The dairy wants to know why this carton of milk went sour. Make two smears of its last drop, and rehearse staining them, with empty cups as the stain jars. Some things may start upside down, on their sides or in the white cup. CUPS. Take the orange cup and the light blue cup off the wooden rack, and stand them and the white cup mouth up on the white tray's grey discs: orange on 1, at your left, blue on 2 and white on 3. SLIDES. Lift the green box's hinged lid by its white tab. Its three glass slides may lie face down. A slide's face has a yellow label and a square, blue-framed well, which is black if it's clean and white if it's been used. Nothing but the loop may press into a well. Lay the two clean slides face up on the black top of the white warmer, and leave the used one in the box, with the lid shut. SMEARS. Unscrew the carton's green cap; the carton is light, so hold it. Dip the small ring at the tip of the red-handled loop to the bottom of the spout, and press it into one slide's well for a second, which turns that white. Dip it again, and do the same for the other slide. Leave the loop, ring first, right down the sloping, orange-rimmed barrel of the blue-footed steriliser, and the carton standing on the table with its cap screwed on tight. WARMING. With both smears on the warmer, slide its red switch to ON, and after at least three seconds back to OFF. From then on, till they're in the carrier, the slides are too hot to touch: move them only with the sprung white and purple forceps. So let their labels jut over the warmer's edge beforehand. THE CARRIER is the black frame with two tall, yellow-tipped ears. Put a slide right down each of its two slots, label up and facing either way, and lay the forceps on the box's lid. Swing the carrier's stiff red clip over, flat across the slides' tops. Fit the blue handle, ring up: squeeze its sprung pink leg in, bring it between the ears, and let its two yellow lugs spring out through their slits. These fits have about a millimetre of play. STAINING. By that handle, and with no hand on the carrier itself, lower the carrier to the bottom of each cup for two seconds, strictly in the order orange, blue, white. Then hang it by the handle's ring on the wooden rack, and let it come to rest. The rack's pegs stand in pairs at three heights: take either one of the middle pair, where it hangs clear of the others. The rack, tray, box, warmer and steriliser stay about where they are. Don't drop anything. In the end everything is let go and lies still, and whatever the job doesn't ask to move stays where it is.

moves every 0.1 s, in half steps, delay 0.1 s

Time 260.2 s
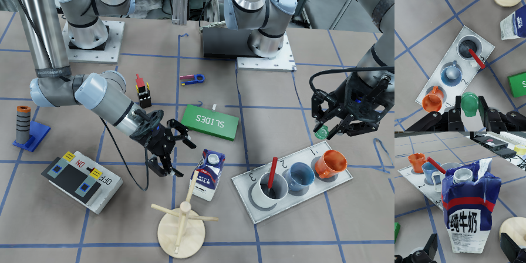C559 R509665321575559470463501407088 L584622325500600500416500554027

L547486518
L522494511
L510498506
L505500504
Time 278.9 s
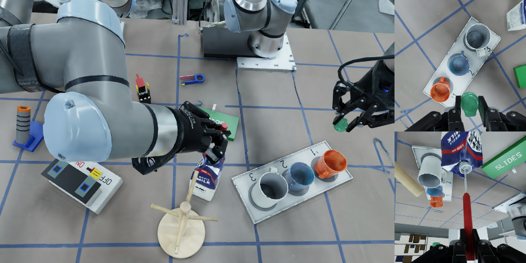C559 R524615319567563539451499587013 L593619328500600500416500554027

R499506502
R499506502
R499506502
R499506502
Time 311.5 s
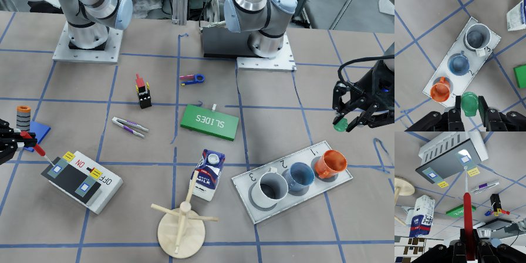C559 R422629319567564537451501587013 L593619328500600500416500554027

hold
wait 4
R497496512494494504490
R492484548476480512490
R482470594456458525490
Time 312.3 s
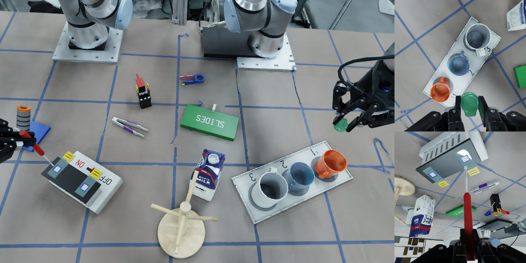C559 R422628319566565537450502586013 L593619328500600500416500554027

R471460639436438537490
R462458668425426548490
R457464670426424550490
R461474642440436543490
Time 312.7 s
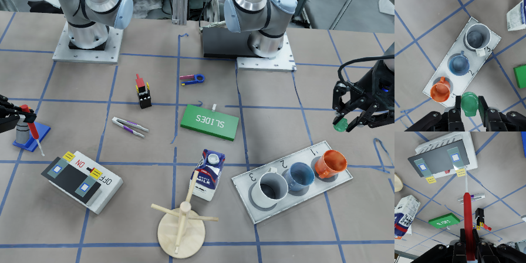C559 R419623336546583531429513569013 L593619328500600500416500554027

R470484598460456531490
R481492559476474518490
R489498532487486510490
R496500516494494504490
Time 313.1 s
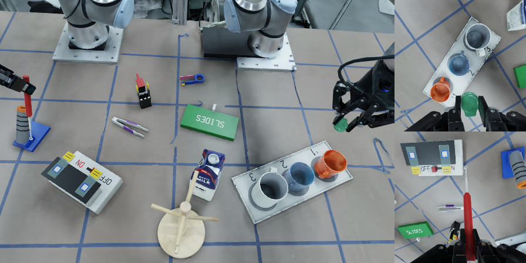C559 R415621347530592524416514553013 L593619328500600500416500554027

R499502508
hold
hold
hold
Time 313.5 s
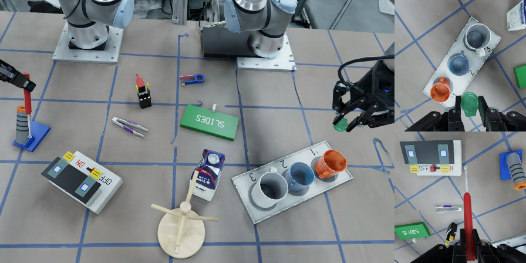C559 R415621348529593522415514551013 L593619328500600500416500554027

hold
R490502509499498502490
R468512537496494505490
R439526579492490510490
R409544627487484516490
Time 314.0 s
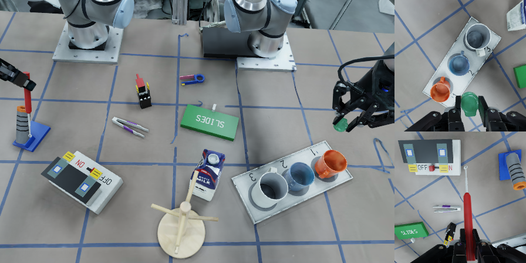C559 R413622351527594522414513550013 L593619328500600500416500554027

R393564668486478520490
R389582695484476524490
R396594702488474525490
R415594688490476524490
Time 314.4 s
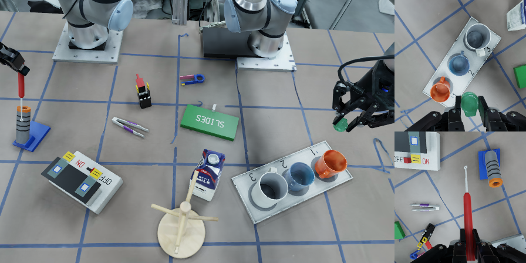C559 R402629368519596518410509542013 L593619328500600500416500554027

R439580650495482519490
R460556600497488514490
R476534560499494508490
R488518530
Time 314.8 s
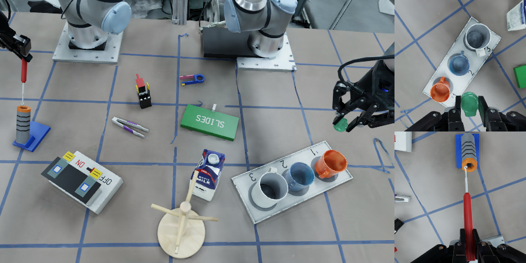C559 R393639388508598516406502534013 L593619328500600500416500554027

R495508513
R498504506
hold
hold
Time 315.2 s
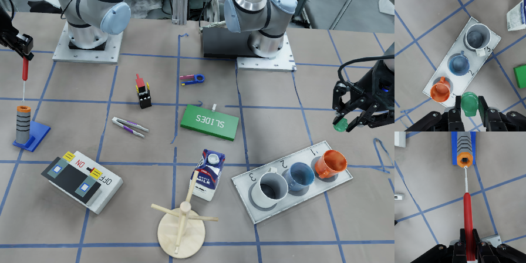C559 R393640390507598516406501534013 L593619328500600500416500554027

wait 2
R498508493
R498518484
R496526477
R496528477
R494530476
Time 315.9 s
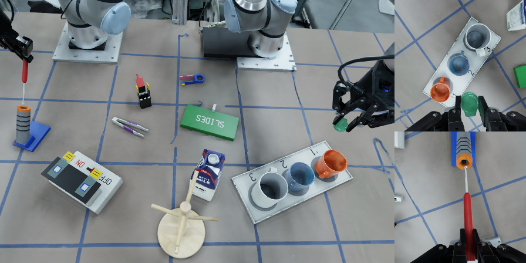C559 R392642388507598516406501534013 L593619328500600500416500554027

R495532474
R493536474
R492538471
R492538471
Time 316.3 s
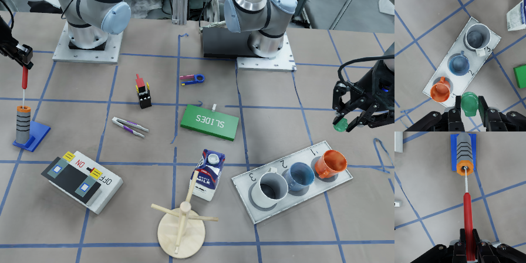C559 R391646385507598516406501534013 L593619328500600500416500554027

R491538468
R493532474
R492532476
R494530476
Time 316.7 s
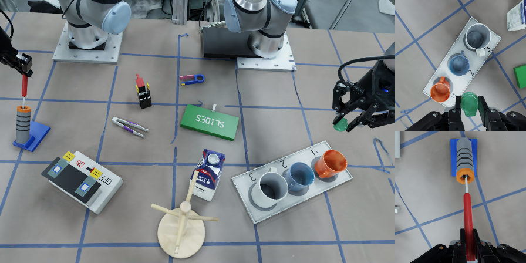C559 R390650382507598516406501534013 L593619328500600500416500554027

R494530478
R494528478
R495526479
R495524481
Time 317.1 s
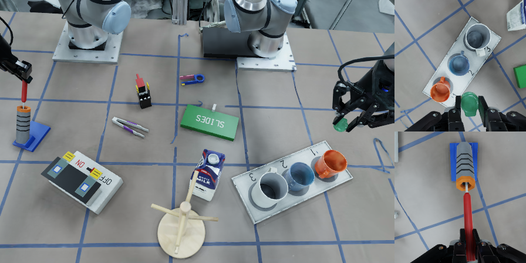C559 R389653379507598516406501534013 L593619328500600500416500554027

R497522481
R498520484
R497518486
R497516486
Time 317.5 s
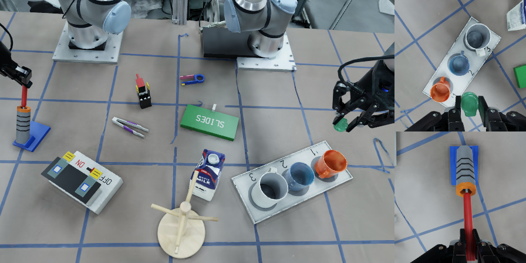C559 R388656377507598517406501534013 L593619328500600500416500554027

R498514488
R498514488
R498512488
R499512491
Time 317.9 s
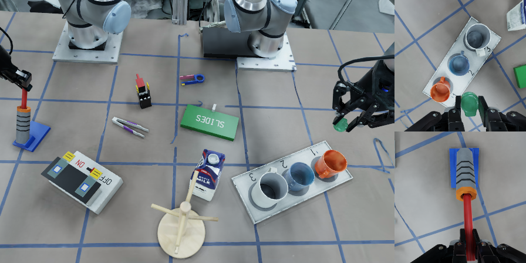C559 R388658376507598517406501534013 L593619328500600500416500554027

R499510491
R499508491
R498508493
R498506493
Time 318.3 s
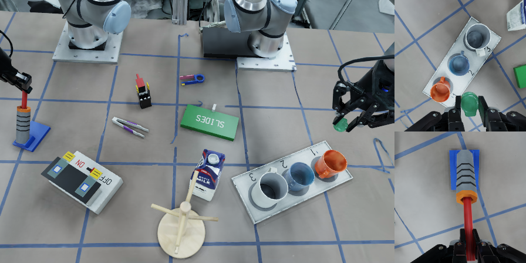C559 R387659375507598517406501534013 L593619328500600500416500554027

R498506493
R498506493
R498506493
R500506494
